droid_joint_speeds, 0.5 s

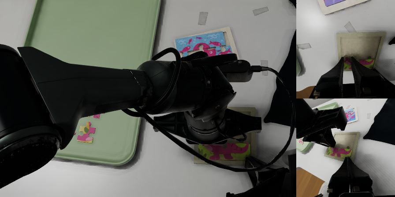R joints 87 126 -13 45 -64 41, 155 -68 15, 66 46 -59, 30 -88 -36, 0. L joints -56 119 -66 1 40 -57, 201 5 20, 1 -2 -100, 0 -100 2, 17. Camera 1 0 709, 36 15 -92, 6 -99 -14

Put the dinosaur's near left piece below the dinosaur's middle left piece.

[0.00, 0.00, 0.00, 0.00, 0.00, 0.00, 1.00, 0.00, 0.04, -0.01, 0.01, 0.01, 0.00, 0.97]
